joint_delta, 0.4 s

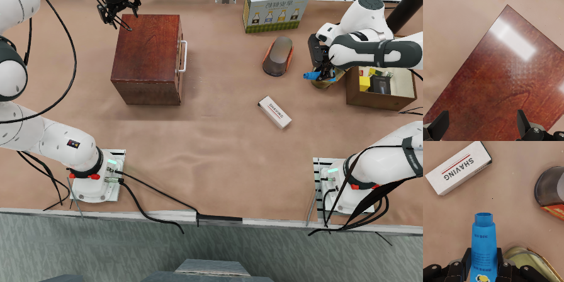R joints 35 -18 -16 -152 -4 136 -74, 380 -387 186, 0 4 -100, 99 11 0, 36. L joints -16 -8 0 -120 -2 110 -54, 488 382 331, 0 0 -100, 63 -77 0, 88. Camera -248 27 1080, 34 2 -94, 4 -100 0

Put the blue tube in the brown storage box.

R451533474559475467543464 L500500500500500500500501
